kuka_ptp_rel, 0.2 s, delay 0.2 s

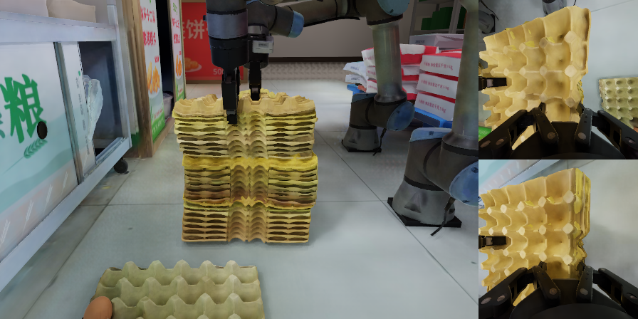R joints 119 -73 85 -114 -67 -148, 456 219 280, -2 43 -90, -1 -90 -43, 70. L joints 95 -85 91 -93 -105 6, 502 416 297, -2 -26 -97, -1 97 -25, 69. Camera 443 1166 453, 6 -94 -33, -100 -6 0

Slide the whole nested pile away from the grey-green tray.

R: PTP_REL {A1 -1.21, A2 -1.66, A3 1.70, A4 0.46, A5 0.22, A6 -1.30}
R: GRIP(29.8)
L: PTP_REL {A1 -1.69, A2 -0.94, A3 0.83, A4 -0.33, A5 -0.05, A6 -1.76}
L: GRIP(28.7)
